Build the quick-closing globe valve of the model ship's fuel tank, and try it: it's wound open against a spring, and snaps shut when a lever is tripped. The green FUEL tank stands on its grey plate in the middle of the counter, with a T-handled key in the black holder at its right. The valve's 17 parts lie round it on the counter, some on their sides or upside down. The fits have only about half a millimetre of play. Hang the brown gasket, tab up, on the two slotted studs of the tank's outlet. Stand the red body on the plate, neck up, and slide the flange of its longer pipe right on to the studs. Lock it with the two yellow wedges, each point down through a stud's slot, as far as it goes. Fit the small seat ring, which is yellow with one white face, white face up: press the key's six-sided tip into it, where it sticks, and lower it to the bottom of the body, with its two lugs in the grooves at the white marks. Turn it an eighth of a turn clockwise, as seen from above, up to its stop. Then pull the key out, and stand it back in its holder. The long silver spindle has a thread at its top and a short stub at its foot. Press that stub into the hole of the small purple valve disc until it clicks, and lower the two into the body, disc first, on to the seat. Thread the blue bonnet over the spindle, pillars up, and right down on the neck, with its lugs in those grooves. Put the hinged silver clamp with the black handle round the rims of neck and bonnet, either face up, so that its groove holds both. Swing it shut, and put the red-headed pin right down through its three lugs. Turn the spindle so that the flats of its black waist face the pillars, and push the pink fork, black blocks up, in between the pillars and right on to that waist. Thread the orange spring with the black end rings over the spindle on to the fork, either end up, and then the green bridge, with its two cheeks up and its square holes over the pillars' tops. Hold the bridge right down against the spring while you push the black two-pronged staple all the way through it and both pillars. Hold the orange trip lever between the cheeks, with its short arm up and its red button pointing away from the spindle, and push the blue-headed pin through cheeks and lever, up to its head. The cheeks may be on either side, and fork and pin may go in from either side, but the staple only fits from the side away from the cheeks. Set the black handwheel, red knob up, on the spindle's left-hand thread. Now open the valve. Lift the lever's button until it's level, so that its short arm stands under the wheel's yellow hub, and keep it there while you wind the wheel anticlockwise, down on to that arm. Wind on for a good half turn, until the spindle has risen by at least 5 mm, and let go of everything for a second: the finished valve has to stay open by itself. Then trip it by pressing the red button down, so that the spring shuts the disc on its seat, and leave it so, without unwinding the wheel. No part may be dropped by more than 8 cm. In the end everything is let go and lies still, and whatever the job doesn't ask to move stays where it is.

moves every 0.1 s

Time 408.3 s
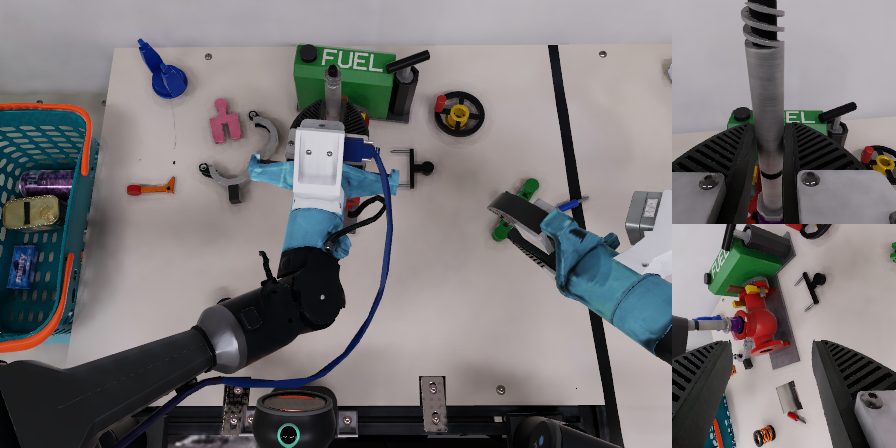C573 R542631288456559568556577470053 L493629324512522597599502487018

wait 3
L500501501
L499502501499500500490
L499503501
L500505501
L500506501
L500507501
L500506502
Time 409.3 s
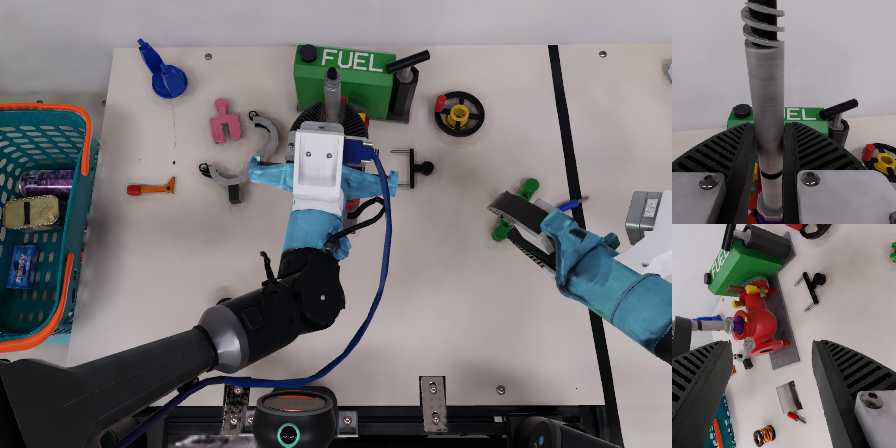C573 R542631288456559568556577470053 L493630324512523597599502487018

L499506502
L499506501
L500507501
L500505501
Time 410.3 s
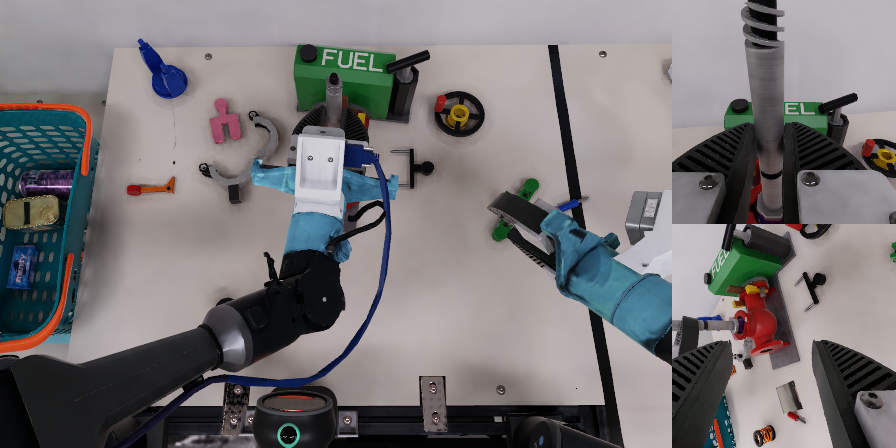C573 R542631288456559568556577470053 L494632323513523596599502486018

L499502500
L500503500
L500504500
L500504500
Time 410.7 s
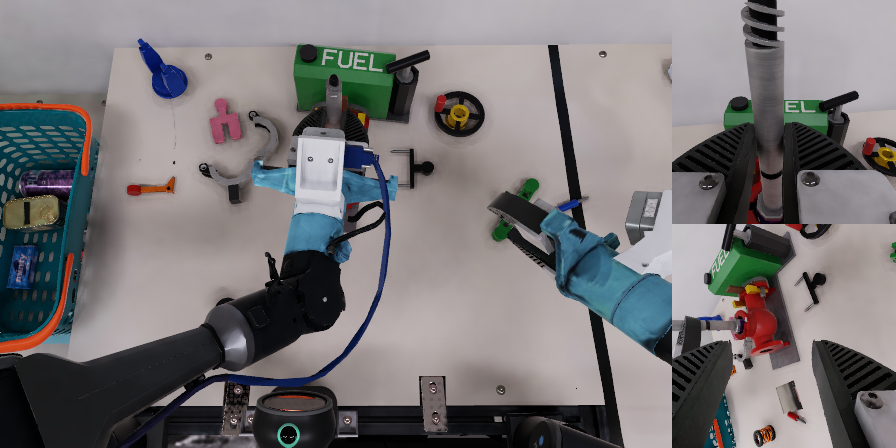C573 R542631288456559568556577470053 L494633324513523596599502486018

L500503500
L500503500
L500503500
L500504500
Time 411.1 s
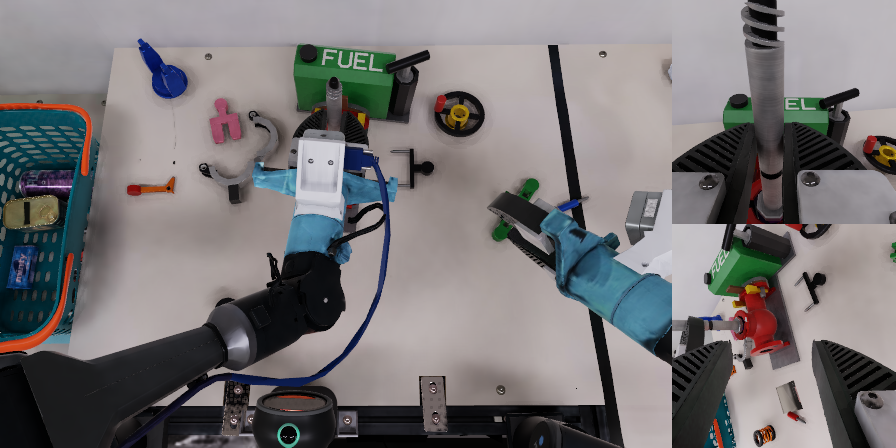C573 R542631288456559568556577470053 L494634324513523596599502486018

L500504499
L500504499
L500503500
L500504500
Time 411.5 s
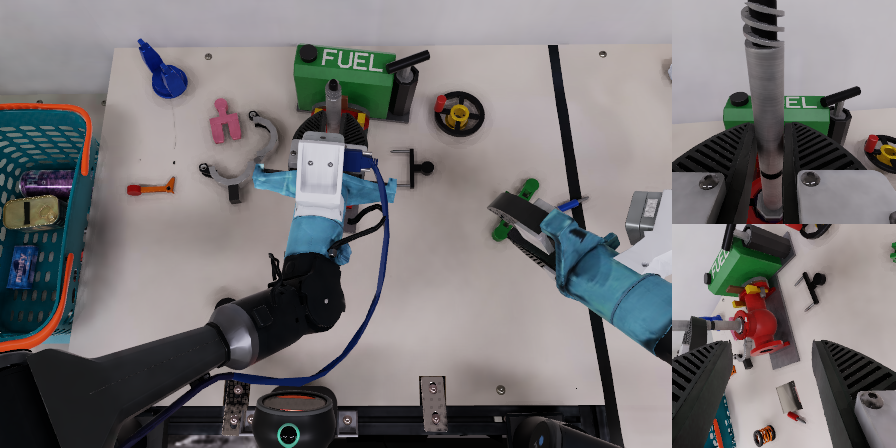C573 R542631288456559568556577470053 L494635324513523597599502487018

L500505500
L500505499
L500504499
L500504500
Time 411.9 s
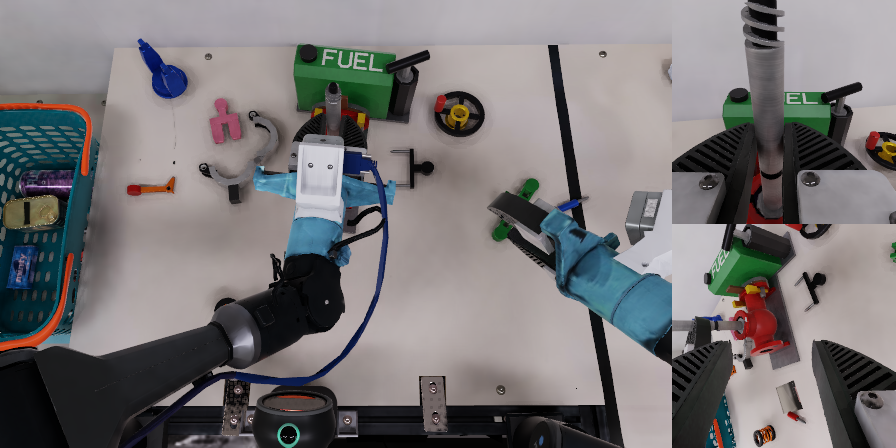C573 R542631288456559568556577470053 L493637324513523597599502487018

L500504500
L500504500
L500504499
L500504499
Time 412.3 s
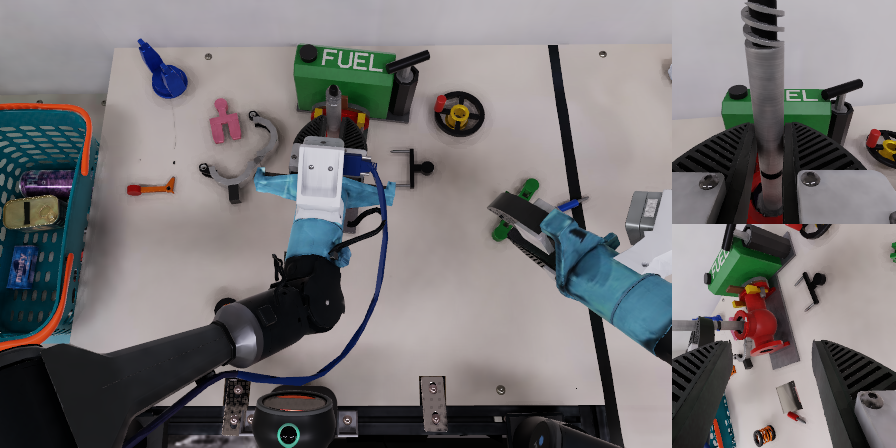C573 R542631288456559568556577470053 L493638324513523596599502487018

L500504500
L500504500
L500504500
L500504500
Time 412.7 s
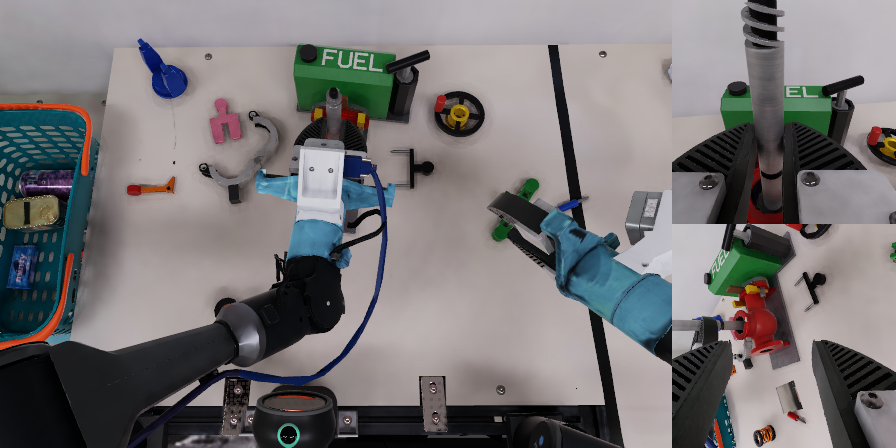C573 R542631288456559568556577470053 L494640324513523596599502487018

L500505500
L500507500
L500507500
L500507500
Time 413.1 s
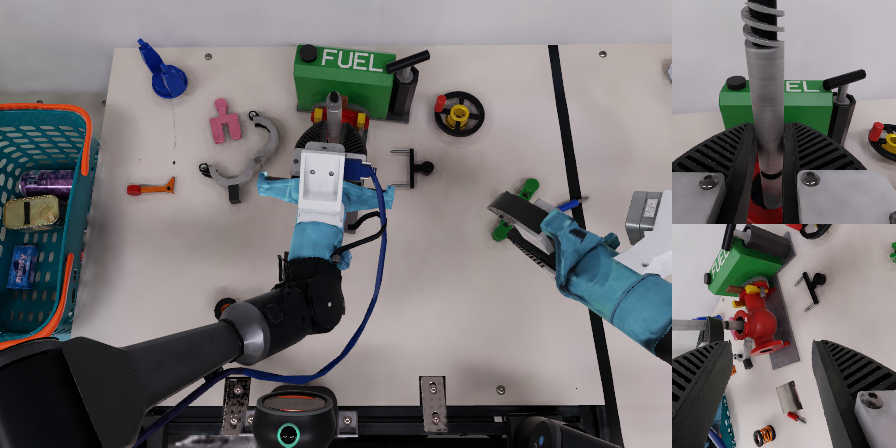C573 R542631288456559568556577470053 L494642324512523596599502487018

L499504500
L499502499
L499502499
L500502499
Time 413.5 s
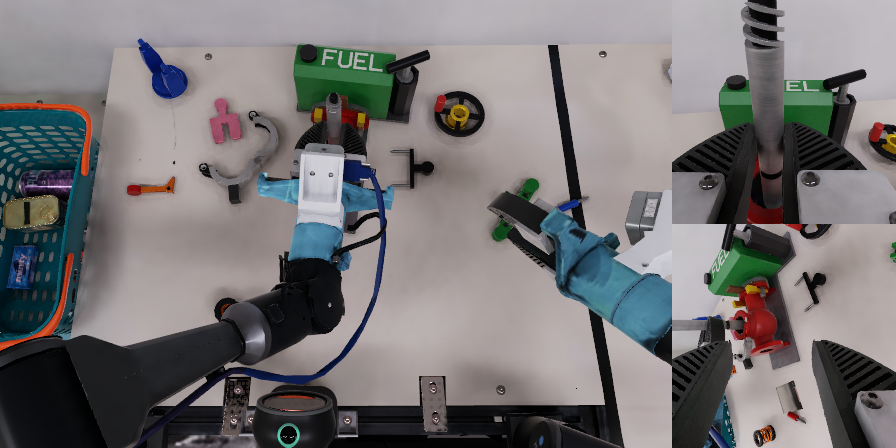C573 R542631288456559568556577470053 L494642324512523597599502487018

L499502499
L499502500
L499502500
L499502500
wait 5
L500501499500500500524
L500501500500500500524
L500501500500500500519
hold
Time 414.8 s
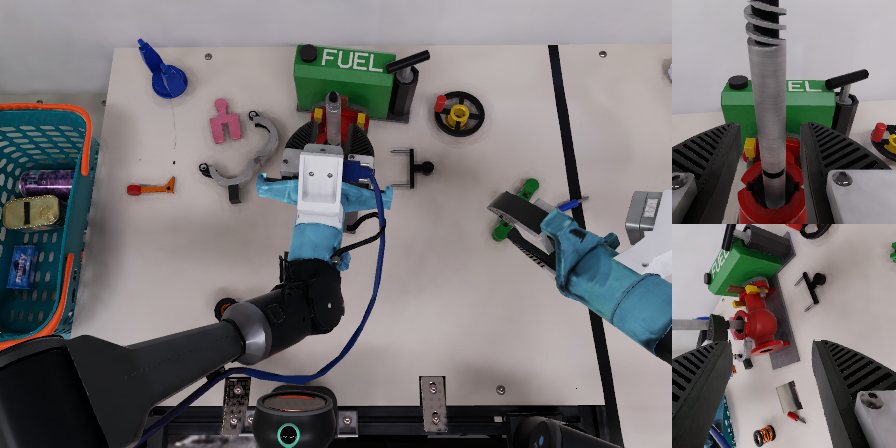C573 R542631288456559568556577470053 L493642324512522597599502487040

hold
hold
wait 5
L500499492500500500512
L499498484500500500512
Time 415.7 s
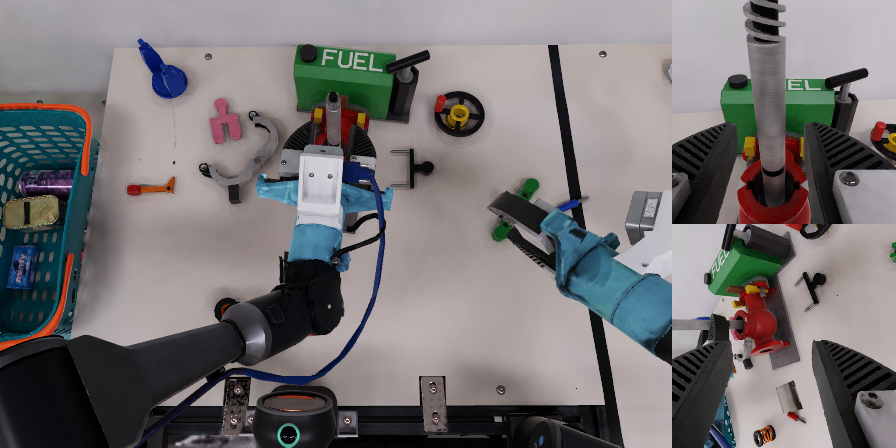C573 R542631288456559568556577470053 L493643323512523597599502487048

L498496477500500500507
L496491475
L498492475497500495500
L501495474494502492500
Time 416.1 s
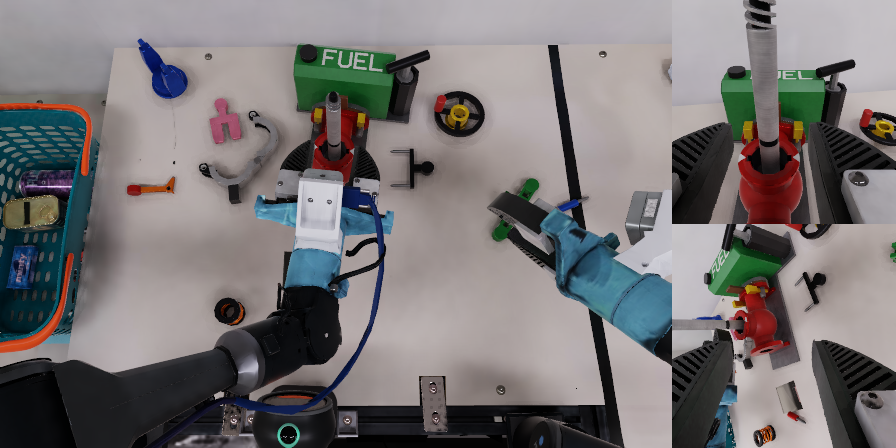C573 R542631288456559568556577470053 L493642315514524596599501485051

L506501476489505488500
L511506478485508485500
L516508479483510484500
L519506478482511483500
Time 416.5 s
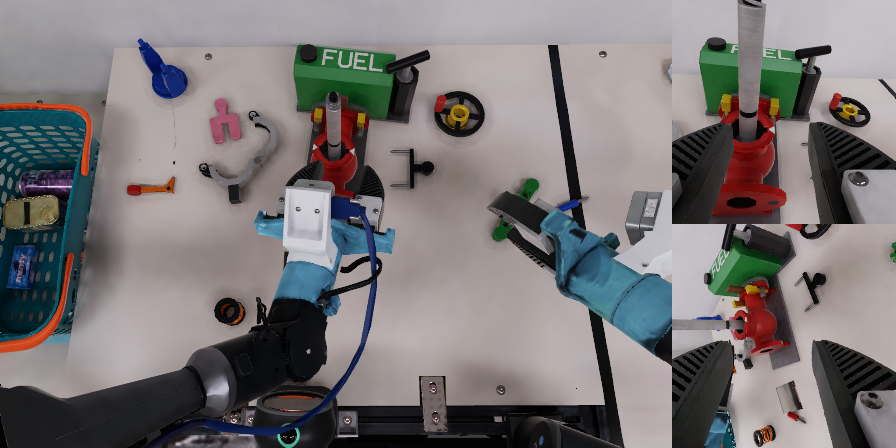C573 R542631288456559568556577470053 L497643308526534590596484478051

L526496481485512482500
L532487483487513481500
L538476485490514480500
L543467487491514480500
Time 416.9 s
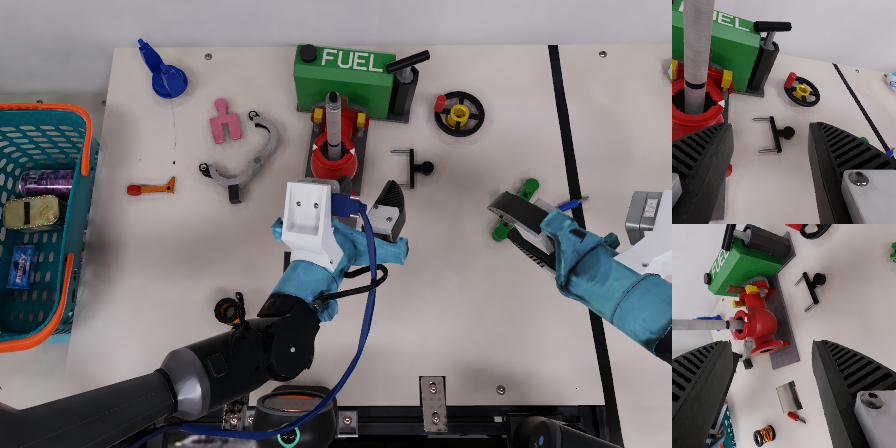C573 R542631288456559568556577470053 L507641303544540580588461471051

L545457487492515479500
L545451486493516480500
L542446484494517480500
L540443483494517482500
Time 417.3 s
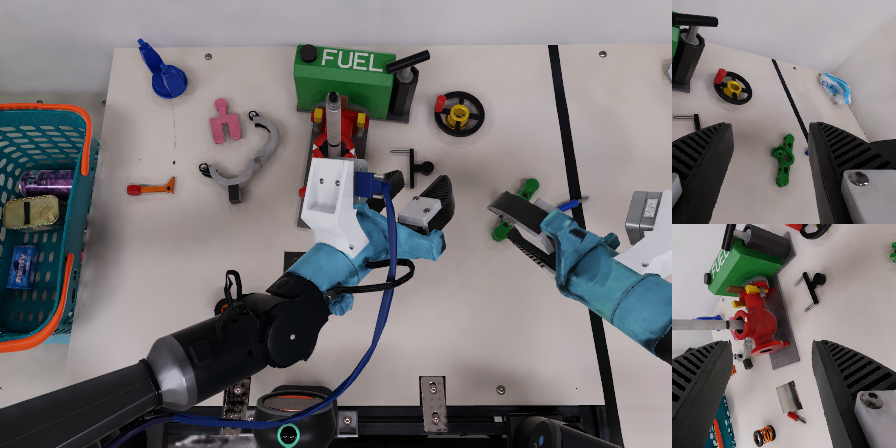C573 R542631288456559568556577470053 L521628299565535568571441462051

L533443483494516485500
L527444484495514488500
L520441484495514490500
L517436484494514491500
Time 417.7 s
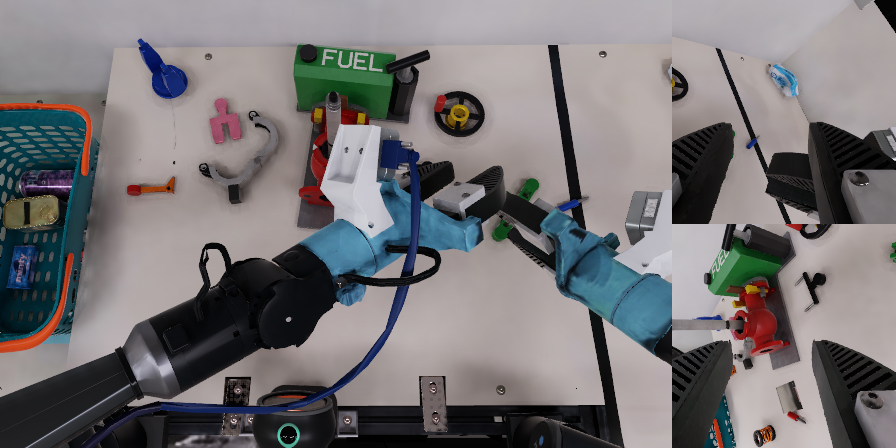C573 R542631288456559568556577470053 L530612295578530555557429457051

L510429482495515492500
L504423481496515493500
L491433490497508498500
L480445500497501502500
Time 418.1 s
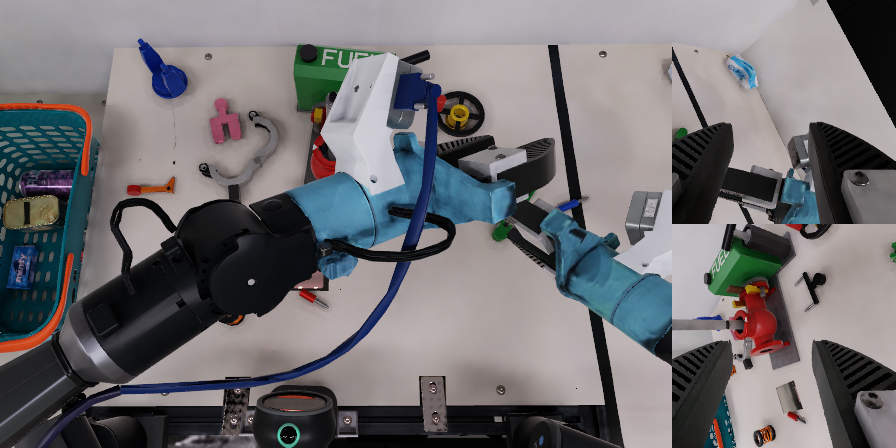C573 R542631288456559568556577470053 L532591292586527543547424454051

L470462511496492505500
L465472519496488506500
L466477520497487505500
L464479522498486503500
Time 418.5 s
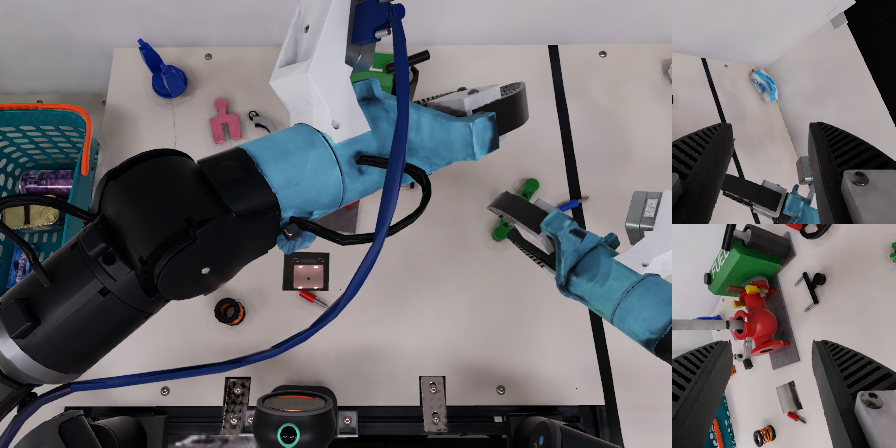C573 R542631288456559568556577470053 L522583299578535552557426464051

L463479522498485502500
L465480520499485501500
L464480521499484501500
L462480521500483500500
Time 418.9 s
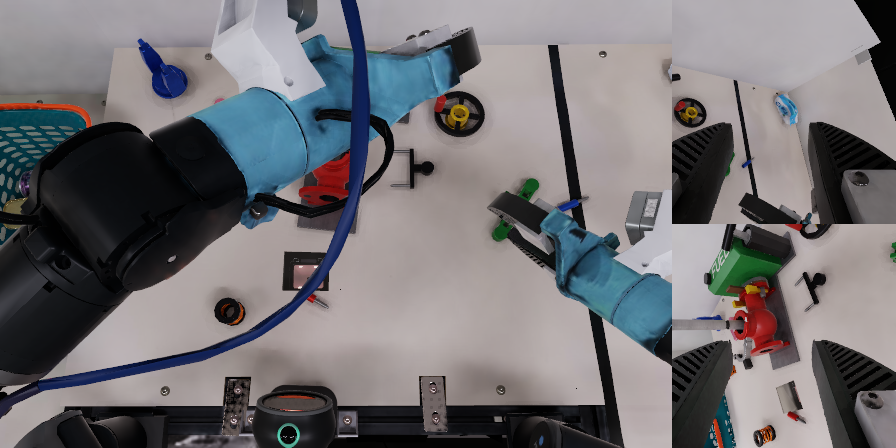C573 R542631288456559568556577470053 L512579307566539564565427477051

L465482519500484500500
L463483520500484499500
L461482520500483499500
L465484518500485499500
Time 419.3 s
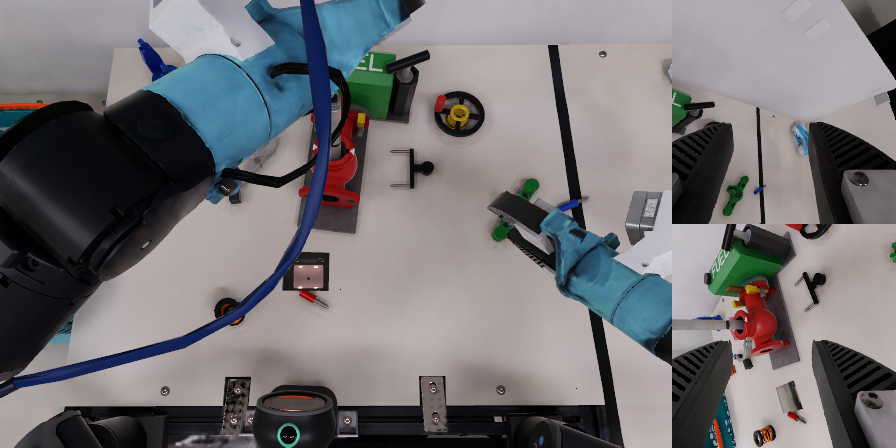C573 R542631288456559568556577470053 L501576314553540575568428490051

L463484518500484499500
L462486519500482498500
L467490517500484499500
L465492518501483499500
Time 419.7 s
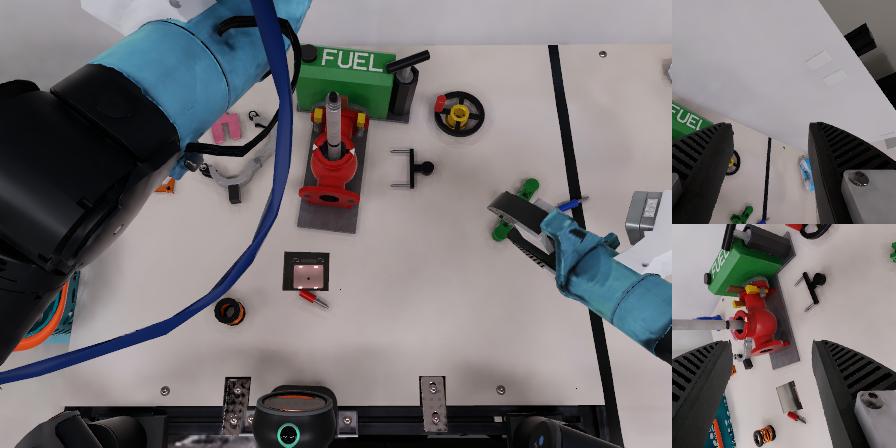C573 R542631288456559568556577470053 L490572320539538584568427502051

L463494520501482499500
L468494517500485499500
L466495518500484499500
L463497519501482500500
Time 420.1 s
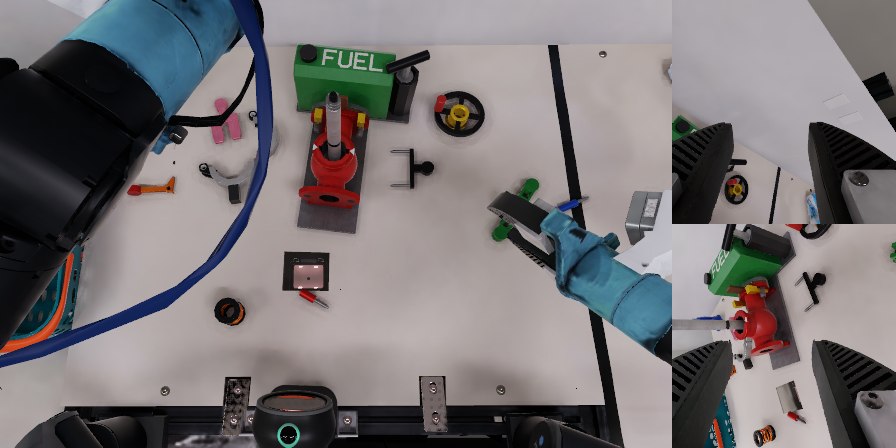C573 R542631288456559568556577470053 L479571326524538590566426513051

L468498515501485500500
L466502517501483501500
L465504519501482502500
L469505517501484502500
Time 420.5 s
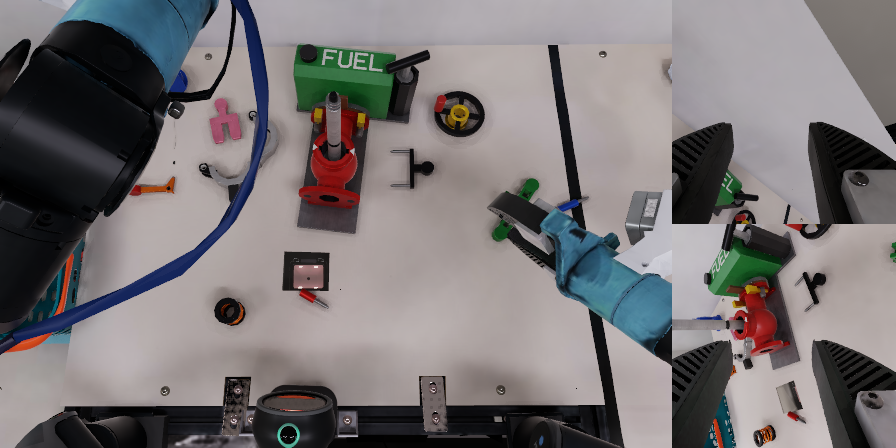C573 R542631288456559568556577470053 L469573332506537593564427524051

L471512518500485503500
L472518520499486505500
L473523521498486506500
L478532521495488508500
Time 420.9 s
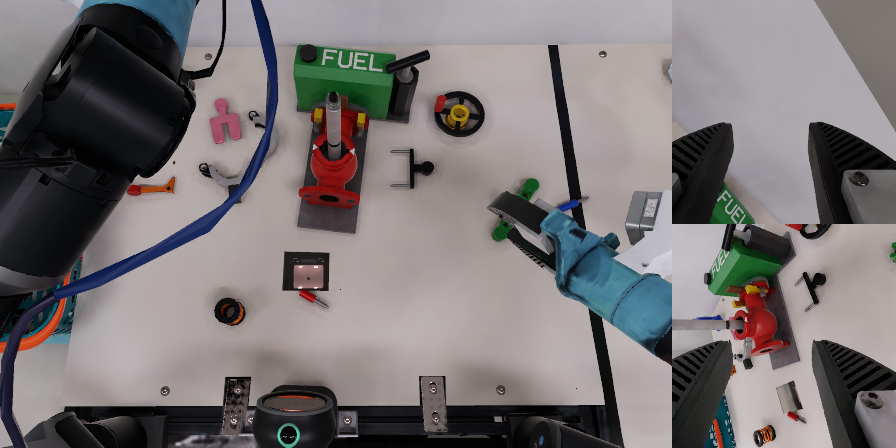C573 R542631288456559568556577470053 L461578339491537593562430534051

L483536520494490509500
L485539519493492510500
L489528512495495507500
L490528510495496507500
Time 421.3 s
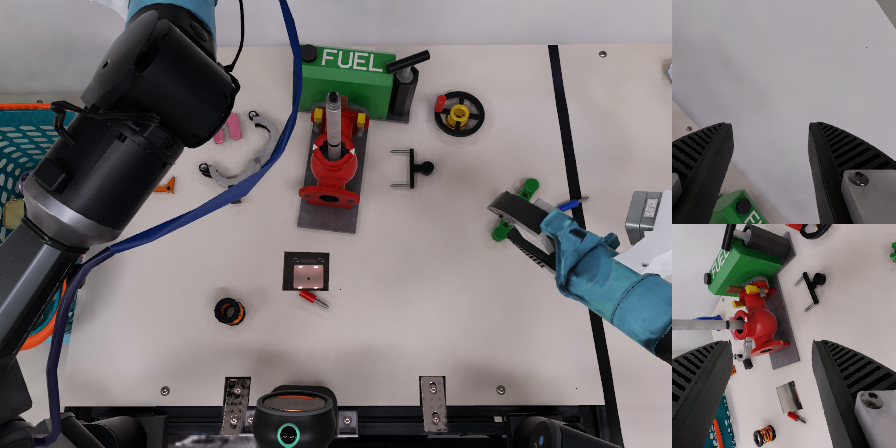C573 R542631288456559568556577470053 L458590345481541589566438543051

L491531510495496507500
L491537513494497509500
L493528510495498507500
L494529509494498507500
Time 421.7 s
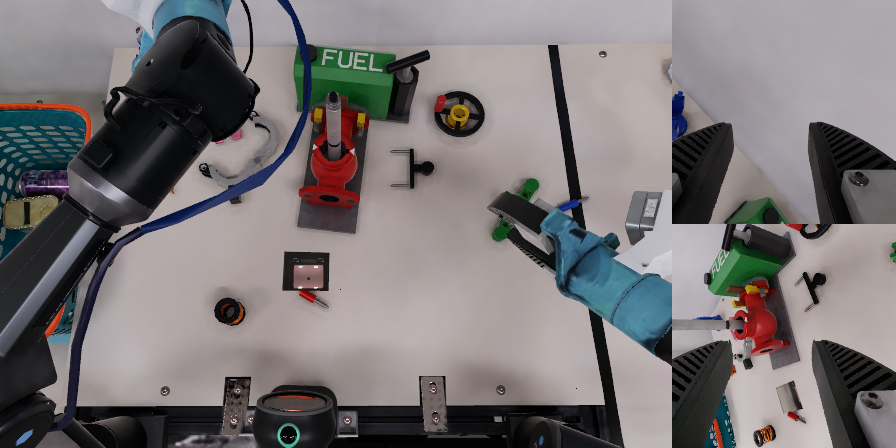C573 R542631288456559568556577470053 L455601348474545585569446549051

L493530510494499507500
L491536511493499508500
L493528508495499507500
L493528507495499507500
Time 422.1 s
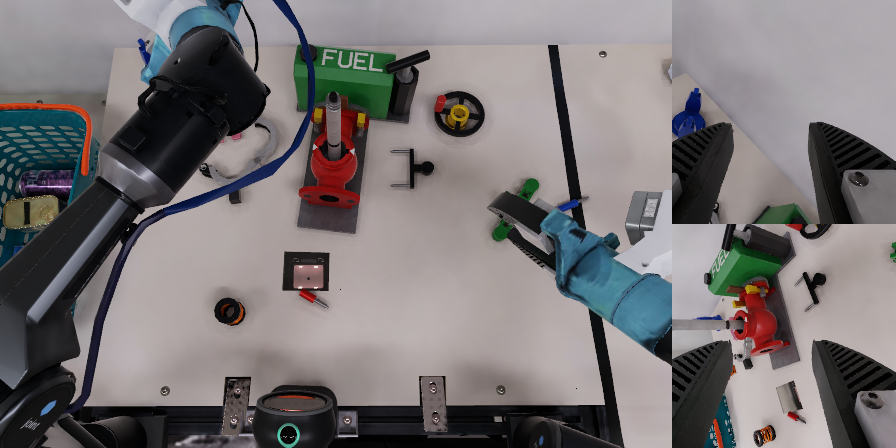C573 R542631288456559568556577470053 L452612351469549581571455554051

L491531507494499507500
L489536508493499508500
L491527506495499506500
L490528505495499506500
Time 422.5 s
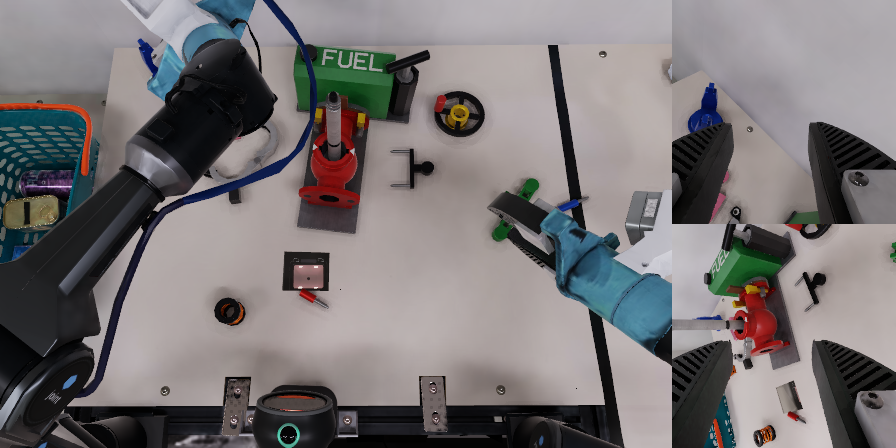C573 R542631288456559568556577470053 L450623352465553577574465558051

L489530505494499506500
L488537505493499508500
L490528504495499506500
L489529502494500506500
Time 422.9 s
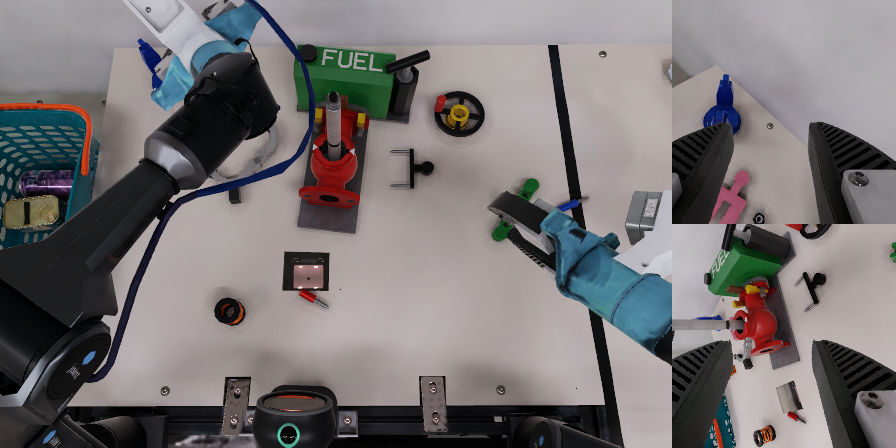C573 R542631288456559568556577470053 L446634354460555573575474561051

L488530502494500506500
L485536502493499507500
L488527501494499505500
L488528499494499505500
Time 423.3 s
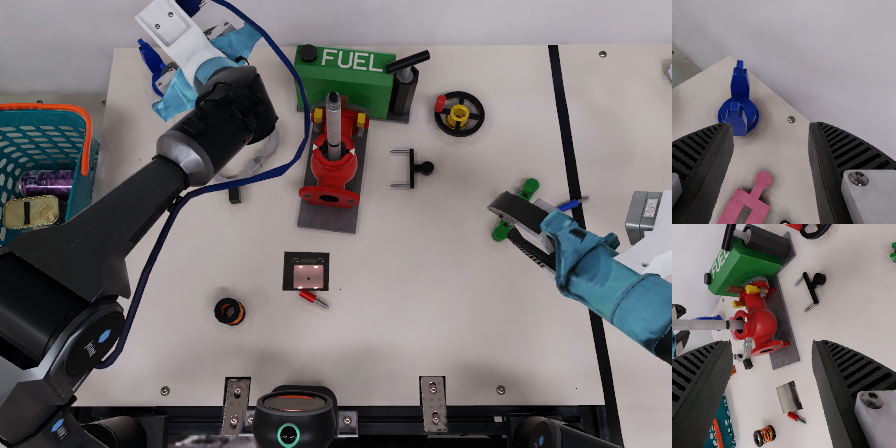C573 R542631288456559568556577470053 L442644354456558568576484563051

L487528498494499505500
L486530498493499506500
L487527498494499505500
L489522498495499504500
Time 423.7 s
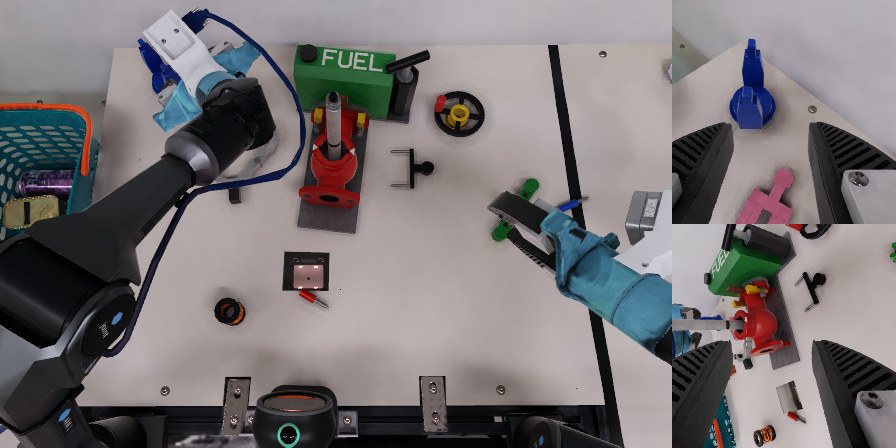C573 R542631288456559568556577470053 L439654353453561564577492564051

L490517498496500504500
L492513498497500503500
L493511498497500502500
L494509499498499502500
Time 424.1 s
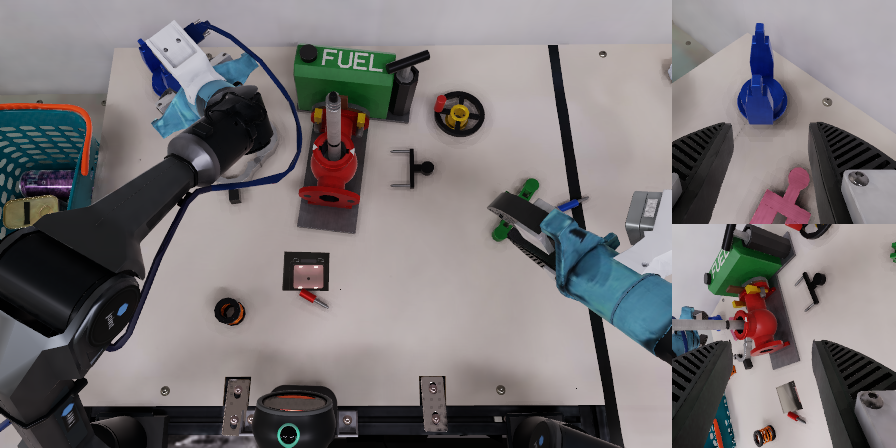C573 R542631288456559568556577470053 L437659352451562562577496564051

L494507499
L494507499498499502500
L494507498
L494506498498500502500
